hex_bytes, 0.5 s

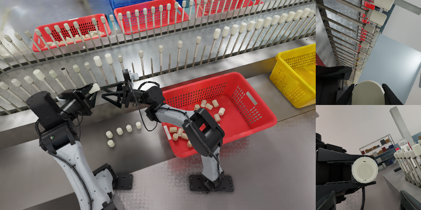R -210 514 388, -92 -38 -9, -26 42 87, 65. L -252 490 383, 35 22 91, -30 -90 33, 28. Camera 874, -2 84 54, 100 2 0

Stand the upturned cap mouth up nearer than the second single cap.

7FB8058C97F47F9836548806800803800800800C3D
